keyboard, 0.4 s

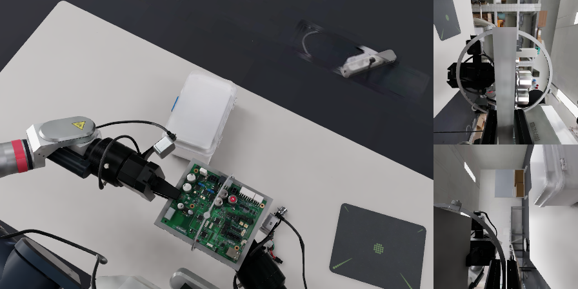R 6 856 140, -56 -2 83, -1 100 2, 5. L -89 769 170, 88 1 -47, 1 -100 -1, 15. Camera 1102, 0 94 35, 100 0 0

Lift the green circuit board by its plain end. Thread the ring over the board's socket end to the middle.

R> f3 x5 L> x15
